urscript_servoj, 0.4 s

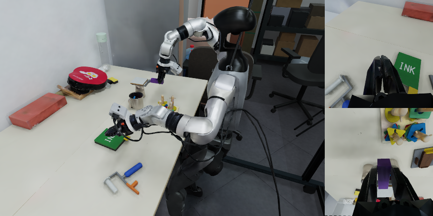R joints -125 -45 123 12 1 -45 43, 314 -80 149, 18 0 -98, -6 100 -1, 20. L joints -12 78 -6 -7 -91 25 35, 359 340 131, 84 29 -45, 33 -95 -1, 2. Camera -16 792 627, 28 -77 -57, -94 -35 0
servoj([-2.1773, -0.7880, 2.1510, 0.2139, 0.0135, -0.7820, 0.7495]) # right
rq_move(194) # right
servoj([-0.2021, 1.3628, -0.1067, -0.1196, -1.5880, 0.4421, 0.6088]) # left
rq_move(250) # left

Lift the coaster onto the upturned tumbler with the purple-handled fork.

servoj([-2.0890, -0.8464, 2.1769, 0.3066, -0.1297, -0.8609, 0.6531]) # right
rq_move(255) # right
rq_move(249) # left
